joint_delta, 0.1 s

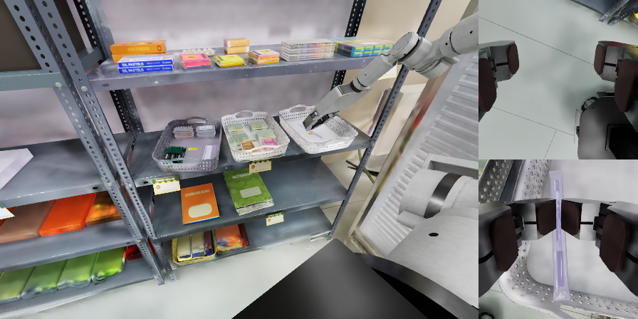R joints 72 45 61 84 -2 29 -45, 580 -748 79, 57 -5 -82, -14 -99 -3, 15. L joints 30 52 98 107 -58 -138 150, 450 435 -68, 28 -2 -96, 1 -100 3, 102. Torso joints 169. Base. Head -33 38. Camera 46 -33 545, 67 -42 -61, -54 -84 -1

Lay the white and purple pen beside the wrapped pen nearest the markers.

R508509496493502516504499 B500500500
